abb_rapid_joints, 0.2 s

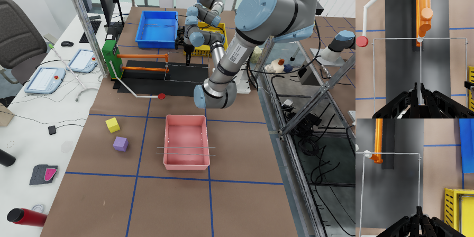R joints 25 -65 116 -100 107 74, 327 -164 130, 0 1 -100, -2 -100 -1, 4. L joints -23 -138 -102 -74 -104 -73, 339 8 154, 2 0 -100, -3 -100 0, 15. Camera 386 1100 1007, 1 -58 -82, -100 -4 2
T_ROB_R: MoveAbsJ [24.8,-64.9,116.4,-99.7,106.8,73.5], vmax, fine, tool0;
T_ROB_R: g_MoveTo 3.8;
T_ROB_L: MoveAbsJ [-22.6,-138.3,-101.7,-74.4,-104.3,-72.6], vmax, fine, tool0;
T_ROB_L: g_MoveTo 14.9;

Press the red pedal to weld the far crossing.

T_ROB_R: g_MoveTo 0.0;
T_ROB_L: MoveAbsJ [-29.5,-132.1,-105.0,-75.7,-109.4,-67.4], vmax, fine, tool0;
T_ROB_L: g_MoveTo 7.8;
